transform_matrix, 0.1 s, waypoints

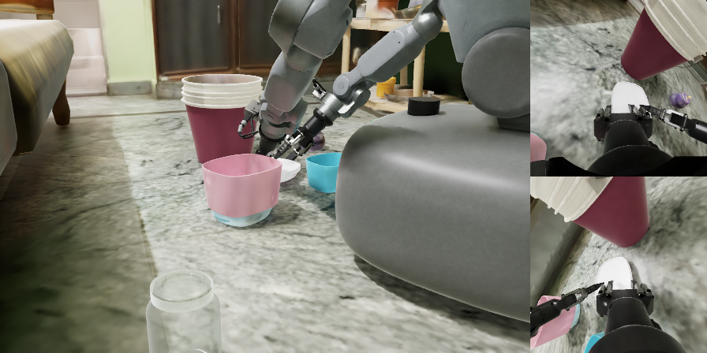R 589 -112 36, 41 58 -71, 14 -81 -57, 49. L 571 -14 35, 56 -33 -76, 14 -87 47, 49. Camera -342 909 448, 66 -68 -32, -72 -70 0
right matrix: 0.901 0.141 0.410 0.589 -0.136 -0.806 0.576 -0.112 0.412 -0.574 -0.707 0.036; gripper: 0.049
left matrix: 0.819 0.136 0.557 0.571 0.367 -0.871 -0.327 -0.014 0.441 0.473 -0.763 0.035; gripper: 0.049

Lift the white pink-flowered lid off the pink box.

right matrix: 0.900 0.129 0.417 0.591 -0.141 -0.818 0.558 -0.138 0.414 -0.561 -0.717 0.116; gripper: 0.048
left matrix: 0.822 0.138 0.553 0.570 0.363 -0.874 -0.322 -0.005 0.440 0.465 -0.768 0.115; gripper: 0.048
